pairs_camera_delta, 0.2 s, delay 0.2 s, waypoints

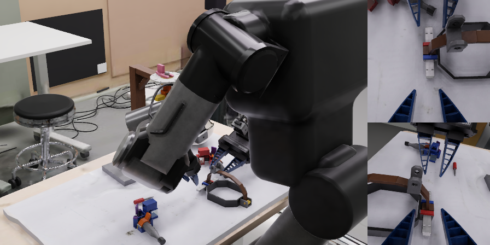R 101 139 1492, -66 61 -45, -75 -44 49, 35. L 21 165 1420, 36 62 70, 74 27 -61, 29. Camera 768, 0 -92 -40

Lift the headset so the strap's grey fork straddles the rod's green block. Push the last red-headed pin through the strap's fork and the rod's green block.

R: position x=+3 y=-3 z=+1 rotation rx=+3.2 ry=-2.8 rz=+1.8 grip=+1 | L: position x=-23 y=+2 z=-9 rotation rx=-0.1 ry=-0.2 rz=-0.4 grip=+1
